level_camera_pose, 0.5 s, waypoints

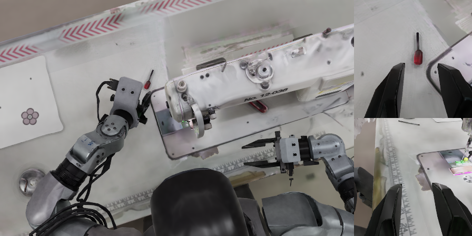R 160 832 51, -96 26 -9, -9 0 100, 30. L -85 851 202, 31 64 70, 93 -6 -35, 33. Camera 901, 0 99 16, 100 0 0
R540708263404526491491500600030 L479713300531564570593494465033

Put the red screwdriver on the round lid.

R540708263404527492491500600030 L479713301528566570593499463034
